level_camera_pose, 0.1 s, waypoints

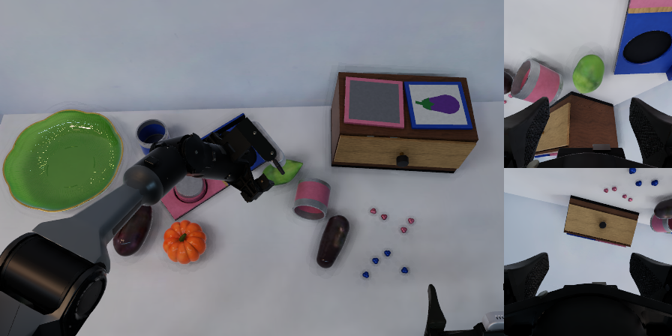R 311 692 177, 5 28 96, -98 22 -1, 100. L -13 742 421, 48 80 35, -56 -2 83, 82. Camera 855, -2 87 49, 100 2 0
R578673294505528596402522499100 L497686355548580535444498583082

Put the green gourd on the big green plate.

L510693366558577526460499592081
